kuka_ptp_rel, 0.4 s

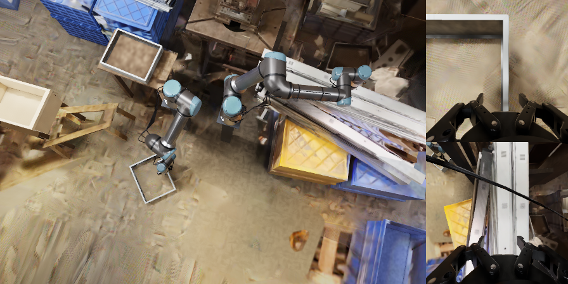R joints 14 -61 70 -99 -90 22, 301 -837 1025, 0 -1 -100, 99 -12 0, 82. L joints 250 40 47 -177 -90 -62, -463 225 49, 0 0 -100, 67 -74 0, 88. Camera -596 -256 3012, 17 5 -98, 29 -96 0

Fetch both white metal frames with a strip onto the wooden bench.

R: GRIP(82.1)
L: PTP_REL {A1 -0.01, A2 0.17, A3 -0.25, A4 0.07, A5 0.00, A6 -0.02}
L: GRIP(83.6)
